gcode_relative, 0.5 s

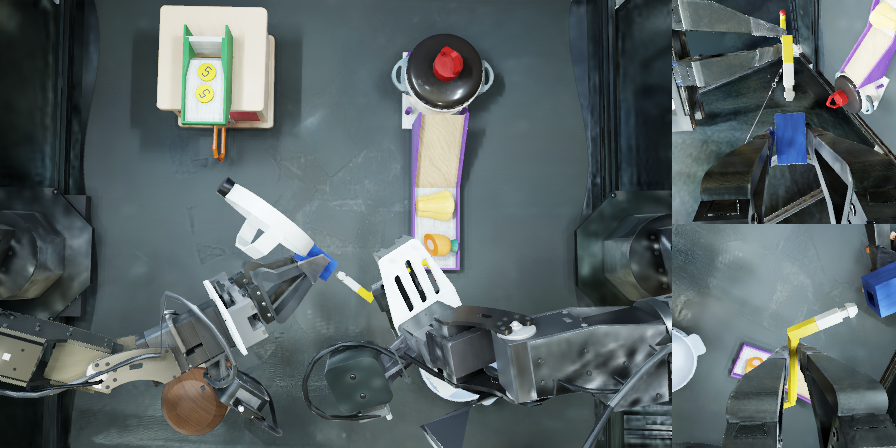R -40 -55 265, 15 37 -92, 85 42 31, 4. L -6 21 289, 42 -87 -28, 14 36 -92, 22. Camera -3 1 854, 6 -1 -100, 0 -100 1

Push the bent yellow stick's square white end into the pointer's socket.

T1 G91 G1 X2.6 Y6.1 Z3.8 A0.0 B0.5 C-0.4 S0.0
T2 G91 G1 X0.0 Y0.0 Z0.0 A0.0 B0.0 C0.0 S0.0
